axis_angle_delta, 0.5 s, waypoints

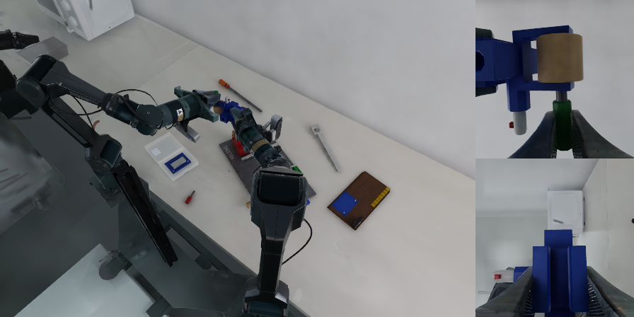R 324 79 223, 32 95 -2, 0 -2 -100, 34. L 307 146 271, 96 -7 -26, 6 100 -3, 12. Camera -153 -356 907, 44 39 -81, 67 -75 0

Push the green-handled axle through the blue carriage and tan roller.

right position: 0.0 0.1 0.3; rotation: 0.90 0.08 0.43 1.2; gripper: 0.0
left position: 0.0 0.2 -1.1; rotation: 0.38 0.82 0.42 1.1; gripper: 0.0
